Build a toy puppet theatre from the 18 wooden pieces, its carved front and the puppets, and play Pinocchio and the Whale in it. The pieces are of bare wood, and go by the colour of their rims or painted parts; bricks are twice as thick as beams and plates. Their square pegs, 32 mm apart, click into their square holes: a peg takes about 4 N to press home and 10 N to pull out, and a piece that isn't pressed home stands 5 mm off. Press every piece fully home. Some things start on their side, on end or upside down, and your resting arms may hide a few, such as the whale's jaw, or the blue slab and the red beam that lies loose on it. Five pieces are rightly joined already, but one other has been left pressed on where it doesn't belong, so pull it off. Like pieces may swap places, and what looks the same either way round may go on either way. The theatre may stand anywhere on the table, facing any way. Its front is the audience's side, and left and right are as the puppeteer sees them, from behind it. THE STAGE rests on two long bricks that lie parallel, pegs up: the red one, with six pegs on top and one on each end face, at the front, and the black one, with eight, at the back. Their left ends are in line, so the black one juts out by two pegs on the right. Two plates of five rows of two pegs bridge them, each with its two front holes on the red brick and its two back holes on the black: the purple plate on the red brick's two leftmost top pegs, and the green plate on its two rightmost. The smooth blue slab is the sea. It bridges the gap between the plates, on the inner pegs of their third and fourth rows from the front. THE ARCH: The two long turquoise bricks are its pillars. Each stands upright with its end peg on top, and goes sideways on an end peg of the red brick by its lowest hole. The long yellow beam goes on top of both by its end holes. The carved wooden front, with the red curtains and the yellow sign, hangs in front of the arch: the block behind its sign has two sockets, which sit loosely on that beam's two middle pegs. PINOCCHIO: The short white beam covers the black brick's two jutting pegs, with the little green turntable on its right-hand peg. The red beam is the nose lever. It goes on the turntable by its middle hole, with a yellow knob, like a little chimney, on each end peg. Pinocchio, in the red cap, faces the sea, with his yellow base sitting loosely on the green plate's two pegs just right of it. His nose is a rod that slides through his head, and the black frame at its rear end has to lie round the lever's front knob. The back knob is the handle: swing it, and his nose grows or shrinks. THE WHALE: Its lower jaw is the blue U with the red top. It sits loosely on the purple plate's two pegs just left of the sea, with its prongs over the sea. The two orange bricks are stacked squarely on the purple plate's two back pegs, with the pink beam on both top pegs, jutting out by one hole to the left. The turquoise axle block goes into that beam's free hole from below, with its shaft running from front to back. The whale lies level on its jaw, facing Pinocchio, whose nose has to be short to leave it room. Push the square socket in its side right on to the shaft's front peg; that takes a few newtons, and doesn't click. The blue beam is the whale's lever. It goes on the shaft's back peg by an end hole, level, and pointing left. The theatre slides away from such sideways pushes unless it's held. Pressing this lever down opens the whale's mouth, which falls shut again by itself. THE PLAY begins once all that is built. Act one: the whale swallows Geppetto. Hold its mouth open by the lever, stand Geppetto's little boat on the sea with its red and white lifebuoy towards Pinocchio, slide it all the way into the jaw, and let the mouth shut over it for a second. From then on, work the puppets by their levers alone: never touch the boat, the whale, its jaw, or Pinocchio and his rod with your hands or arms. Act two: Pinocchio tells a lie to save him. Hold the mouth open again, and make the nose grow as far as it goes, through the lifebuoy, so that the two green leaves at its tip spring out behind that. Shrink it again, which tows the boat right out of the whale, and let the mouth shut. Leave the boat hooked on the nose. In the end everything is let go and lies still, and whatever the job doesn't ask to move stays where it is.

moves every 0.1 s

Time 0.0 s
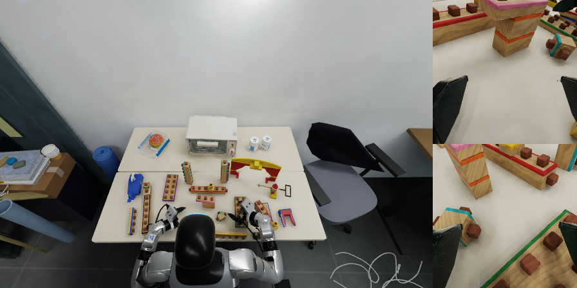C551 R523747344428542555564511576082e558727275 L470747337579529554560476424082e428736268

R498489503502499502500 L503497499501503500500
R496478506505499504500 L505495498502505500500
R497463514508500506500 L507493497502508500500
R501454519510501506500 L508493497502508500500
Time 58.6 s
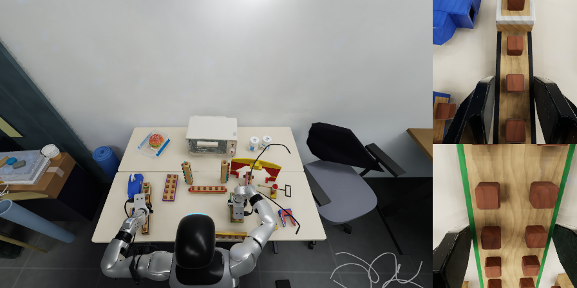C551 R530758349499600500400499502063e552701315 L412752352488570570598499517031e409707278

R500501499499500500487 L499501500500500500487
R499501499500500501487 L499501499500500500487
R499501499500500501487 L500501499500500501487
hold
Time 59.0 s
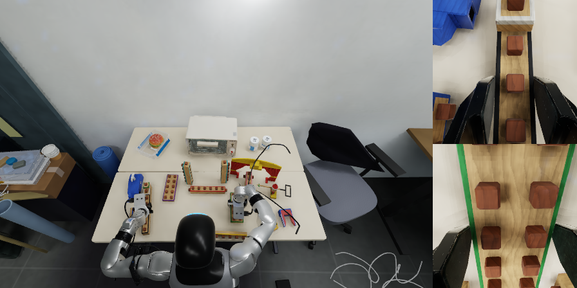C551 R530758349499600500400499502063e552701315 L412752352488570570599499517031e409707278

hold
hold
hold
R500492499 L500493499
R500483499 L500484499
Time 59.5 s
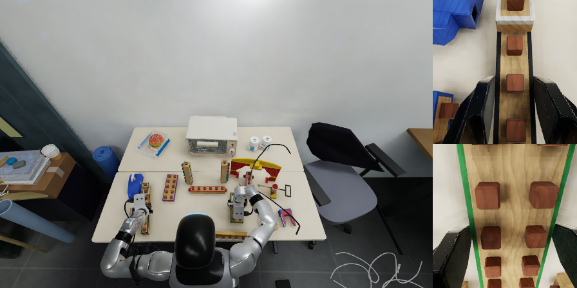C551 R530757348498600500400498502063e552701315 L411752352486571570598502518031e409706278

R498475498500500504490 L503479500499503502490
R496471499502500509490 L506476504501506504490e499493500
R491469493501503519490 L516475506504514508490e500494501
R486466490500505527490 L525473508505521512490
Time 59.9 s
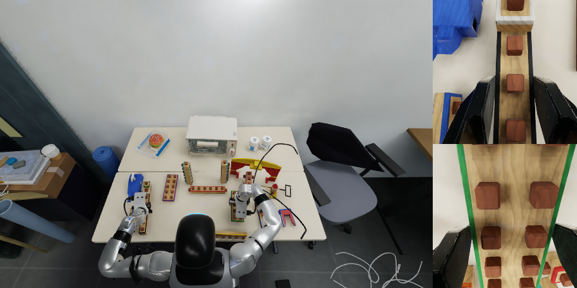C551 R529748347486599500401486506063e556697312 L413746351488570570599509509031e409703278

R483464487498511534490 L538472508507526507490
R483465486496516536490 L549476507506527499490
R486467486494521536490 L558481503503527491490
R487468488492523535490 L562483500501528487490
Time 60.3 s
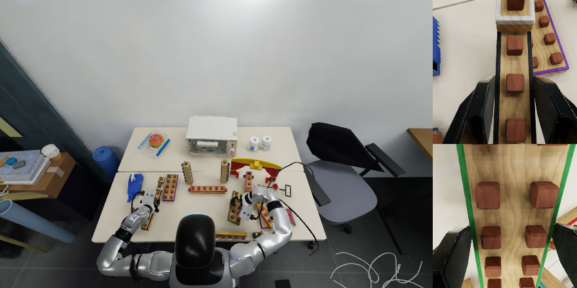C551 R526738341449586501418451529063e563693302 L429739354512566574597508478031e409701279

R490470490491524533490 L563489494499527485490
R491472491490525532490 L561493489497526485490
R494476492488526531490 L559494488497525486490
R496478492486526531490 L556495488498525488490
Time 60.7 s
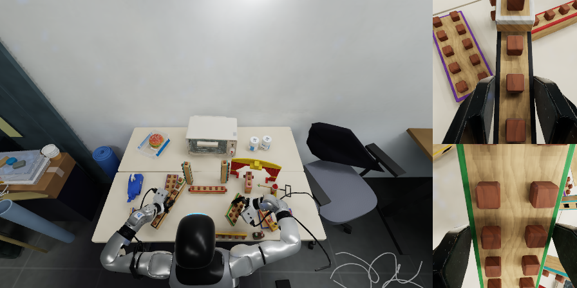C551 R524731336423563510453434558063e567690293 L451736352544562565586491450031e410703284

R498479493486527531490 L558497486498527490490
R500481493486527530490 L562498485499529491490
R502483494485528529490 L568501483500533494490
R503484494485528529490 L571504482501535498490
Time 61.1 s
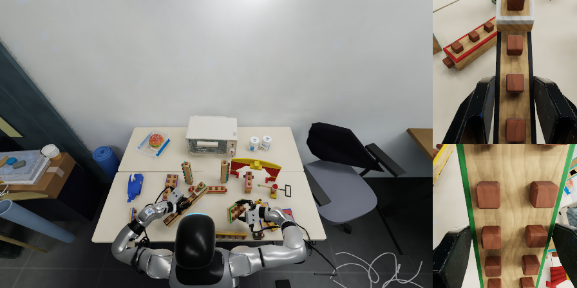C551 R524726333413539529499439579063e568685286 L474735347571556544561483422031e415710294

R506487493485528529490 L570509482503537504490
R508490492485528528490 L566514483505537508490
R511494492484529527490 L555520485506534512490
R513496491484529526490 L546523488507531513490
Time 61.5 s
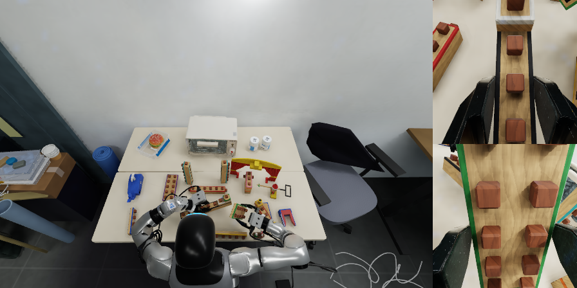C551 R527723330417519553544463582063e568682282 L498740342579560513523492403031e427714309

R514498490485527524490 L530524493506525514490
R515499489487524522490 L521523496506521513490
R513500490489519518490 L509521499505513508490
R512500491491516515490 L505518499503507504490
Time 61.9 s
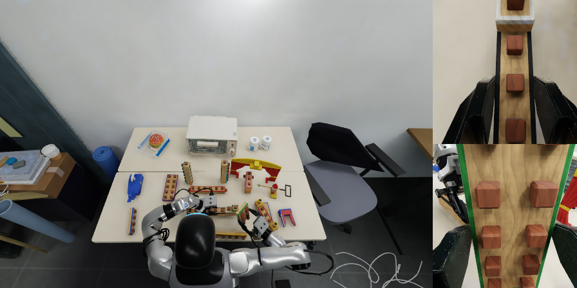C551 R531723328431510572571488570063e568682281 L504749340571571501503498400031e435714316

R508501493493512511490 L503507500502503500490
R507502494494509508490 L504499499502503499490
R503502495496504505490 L505495499501503499490
R502502495497502503490 L504495499
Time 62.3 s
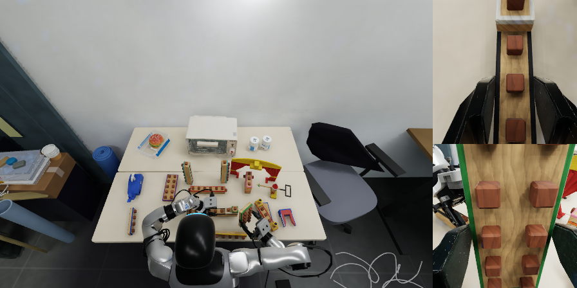C551 R533722327437508577578497563063e568682281 L504752340570572500502498400031e435714315

R501502496 L504494499
R501502496 L504493500502502498490
R500502496 L504494499
R500502496 L504495499
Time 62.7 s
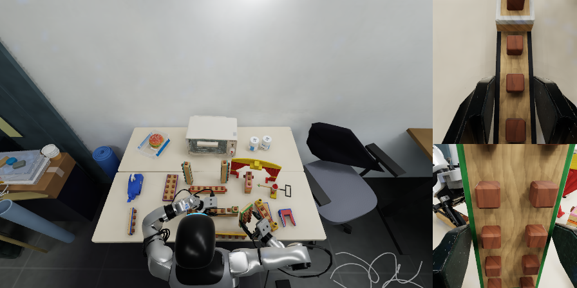C551 R534723326438508578578499563063e568683281 L504751340570571500501499400031e435714316

R500501497 L502497499
L501498500
hold
hold
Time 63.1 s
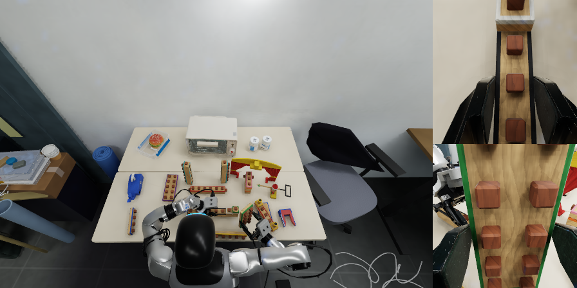C551 R534723326438509578578500562063e568682280 L505750340571571500500500400031e435714316

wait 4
L500502500
L500505500
L500507500
L499509499
L498509500
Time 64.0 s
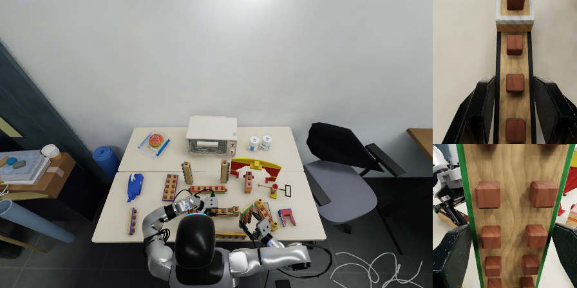C551 R534723326438509578578500562063e568682280 L505751340572570500500500400031e436715316

L498508500499500501490
L498507500
L499506499
L499505499
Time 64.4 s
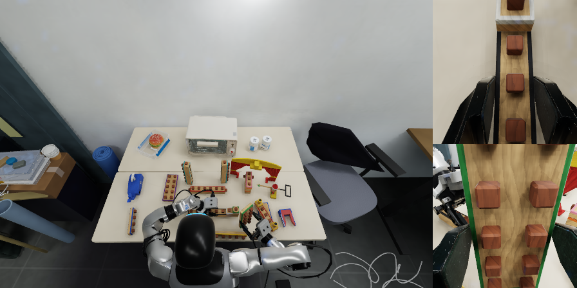C551 R534723326438509578578500562063e568682280 L505752340572570500500500400031e436715315

L499505499
L498505499
L498504499
L499503499
L499502500
